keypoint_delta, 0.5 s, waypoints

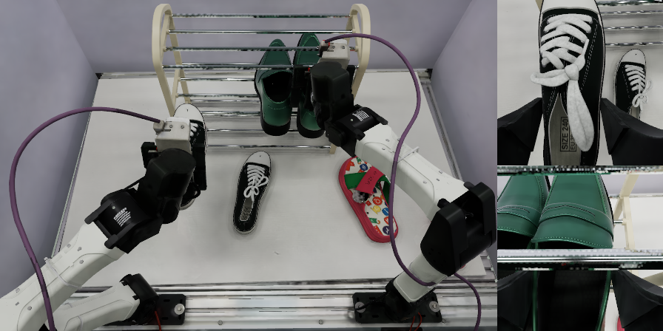R 155 674 606, 0 34 94, 100 1 -1, 81. L -148 677 399, 2 42 91, 100 2 -3, 61. Camera 952, -1 87 50, 100 1 0

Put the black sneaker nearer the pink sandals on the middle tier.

R500497500495498502510497500 L517488536460501501542502499
